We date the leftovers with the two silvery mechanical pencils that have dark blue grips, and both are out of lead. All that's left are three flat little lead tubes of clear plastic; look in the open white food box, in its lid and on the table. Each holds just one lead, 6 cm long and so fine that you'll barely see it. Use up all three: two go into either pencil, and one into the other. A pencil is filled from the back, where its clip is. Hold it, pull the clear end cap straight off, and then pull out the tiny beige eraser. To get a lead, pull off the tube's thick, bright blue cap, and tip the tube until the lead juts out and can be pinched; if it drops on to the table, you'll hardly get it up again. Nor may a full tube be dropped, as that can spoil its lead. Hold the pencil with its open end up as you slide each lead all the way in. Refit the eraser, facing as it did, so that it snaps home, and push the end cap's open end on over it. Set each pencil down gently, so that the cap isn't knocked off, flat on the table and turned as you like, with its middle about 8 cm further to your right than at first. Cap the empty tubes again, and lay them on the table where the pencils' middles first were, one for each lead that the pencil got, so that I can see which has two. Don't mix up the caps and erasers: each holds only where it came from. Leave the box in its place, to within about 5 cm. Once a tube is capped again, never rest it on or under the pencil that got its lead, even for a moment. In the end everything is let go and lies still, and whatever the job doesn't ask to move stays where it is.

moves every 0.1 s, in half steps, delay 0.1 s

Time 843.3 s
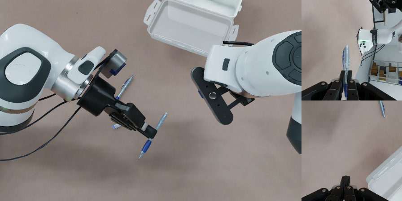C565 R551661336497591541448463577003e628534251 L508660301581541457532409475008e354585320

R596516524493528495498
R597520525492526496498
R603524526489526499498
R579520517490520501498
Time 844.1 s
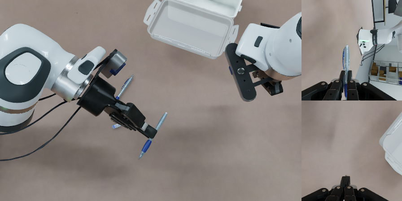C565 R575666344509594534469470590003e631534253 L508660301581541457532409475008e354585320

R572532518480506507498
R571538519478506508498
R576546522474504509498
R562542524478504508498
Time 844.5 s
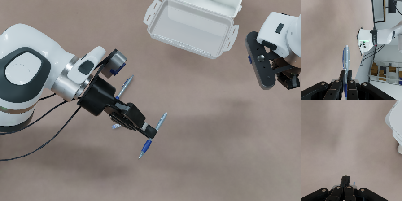C565 R587668347508597525474478594003e633534254 L508660301581541457532409475008e354585320

R564546527478504508498
R565548531478504508498
R575550539475504508498
R562542539480502507498
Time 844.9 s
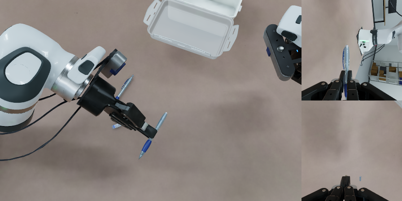C565 R597673349504599514478487597003e633534257 L508660301581541457532409475008e354585320

R562552542480502504498
R559562539480504504498
R554566536480502504498
R543576532484502503498
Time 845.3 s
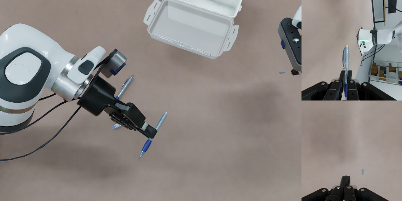C565 R606678352501600506481495598003e630535263 L508660301581541457532409475008e354585320

R528580527488500502498
R514574520493500501498
R505568519
R501560517
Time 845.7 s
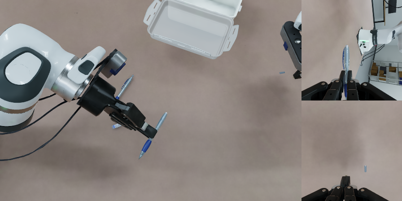C565 R610686354501600500482500598003e625538271 L508660301581541457532409475008e354585320

R501554517
R503544519
R504538517
R504536517
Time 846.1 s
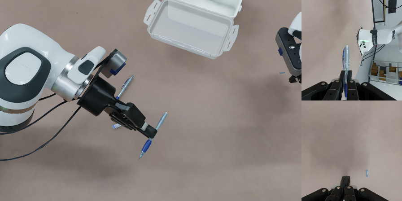C565 R610691354501600500482500598003e622540276 L508660301581541457532409475008e354585320

R506532516
R506532516
R506532516
R506530516
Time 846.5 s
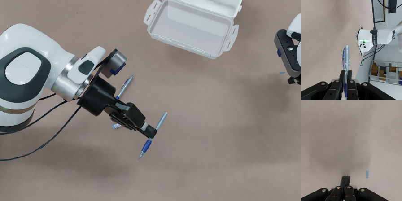C565 R610693354501600500482500598003e621541277 L508660301581541457532409475008e354585320

R504530515
R504530515
R504530515
R504528515
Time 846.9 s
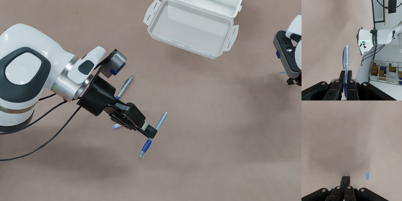C565 R610695354501600500482500598003e621542278 L508660301581541457532409475008e354585320

R507524515
R507522515
R507520515
R506520513
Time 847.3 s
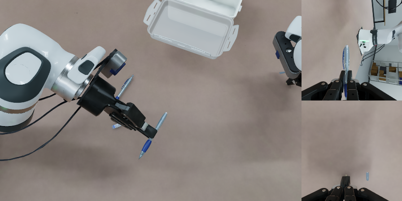C565 R610696355500600500482500598003e620542279 L508660301581541457532409475008e354585320

R503516510
R500510506
hold
R497496500
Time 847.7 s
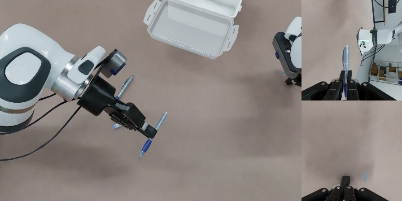C565 R611698356500600500482501598003e619544282 L508660301581541457532409475008e354585320

R497494497
R499494496
R500494494
R500494494
R500494494
R500494494
R500494494
R500494494
R500494494
R500494494
R500494494
R500494494
R500496494
R500498494
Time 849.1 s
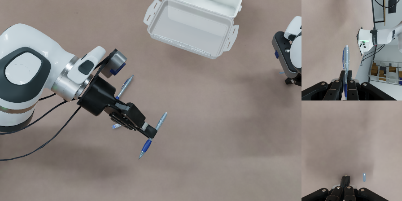C565 R610698357500600500482500598003e619544282 L508660301581541457532409475008e354585320

hold
hold
hold
hold
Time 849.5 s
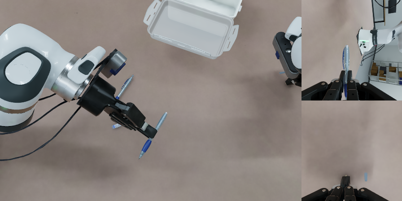C565 R610698356500600500482500598003e620543282 L508660301581541457532409475008e354585320

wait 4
R500502503
R500502503500498500514
R500502503500498500507
R500502503500498500507
R500502503500500500495
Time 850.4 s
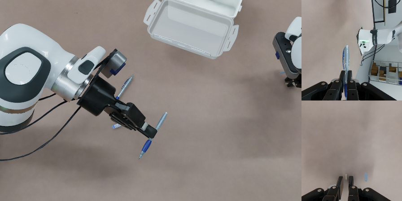C565 R610698356500600500482500598012e620543282 L508660301581541457532409475008e354585320

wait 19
R503502500
hold
R503502500
R504500499
R503500500
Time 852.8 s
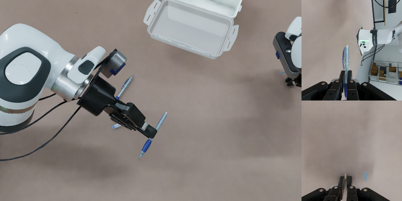C565 R611698356500600500482500598010e619544282 L508660301581541457532409475008e354585320

R502502499
hold
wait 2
R500502500
hold
